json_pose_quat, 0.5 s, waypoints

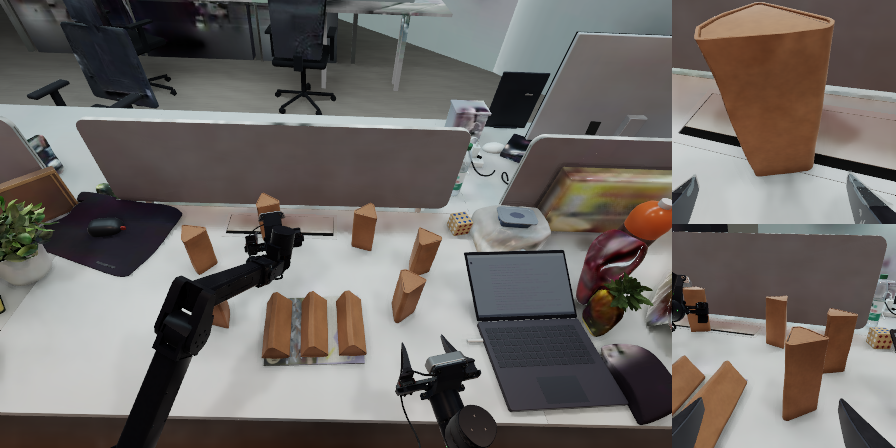R 242 -265 184, 98 20 1, 20 -98 3, 88. L 639 123 91, 90 26 -36, 28 -96 -2, 87. Camera -72 -56 878, 69 -2 -72, 1 -100 3
{"right": {"position": [0.242, -0.265, 0.184], "rotation": [0.060, -0.700, -0.083, -0.707], "gripper": 0.088}, "left": {"position": [0.639, 0.123, 0.091], "rotation": [0.087, -0.817, -0.109, -0.559], "gripper": 0.087}}

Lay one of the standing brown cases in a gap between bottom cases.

{"right": {"position": [0.258, -0.287, 0.204], "rotation": [0.107, -0.741, 0.061, -0.660]}, "left": {"position": [0.677, 0.129, 0.090], "rotation": [0.087, -0.814, -0.119, -0.562]}}
